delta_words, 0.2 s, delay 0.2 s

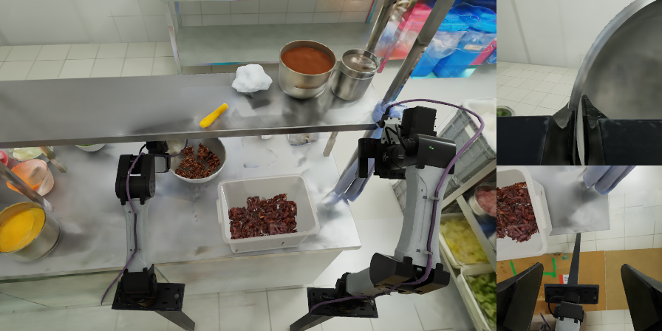R 367 666 430, 0 86 51, 100 2 -2, 87. L -372 836 820, -36 -31 88, 91 6 40, 4. Camera 1117, 2 83 56, 100 -3 0

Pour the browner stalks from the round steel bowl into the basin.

R right 0 L left 44 down 18 near 16 tipnear 3 cw 1 tipright 16 close 4
